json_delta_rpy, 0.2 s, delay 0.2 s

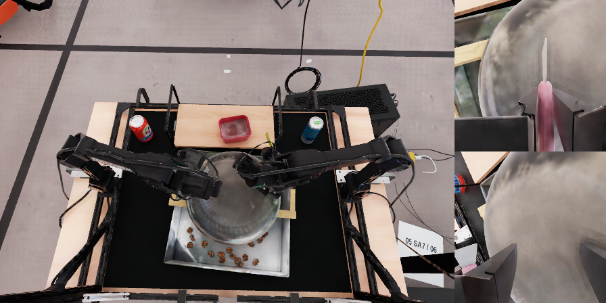R -17 -55 206, 27 51 -82, -35 -74 -57, 50. L -25 81 208, 35 -34 -87, -40 -90 19, 9. Camera -294 -9 1026, 40 2 -91, 3 -100 -1

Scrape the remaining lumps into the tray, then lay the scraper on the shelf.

{"right": {"position": {"x": 0.2, "y": 0.5, "z": 0.0}, "grip": 0.63}, "left": {"position": {"x": 81.3, "y": 10.0, "z": -7.4}, "rotation": {"roll": -2.8, "pitch": -1.6, "yaw": 17.2}, "grip": 0.00}}
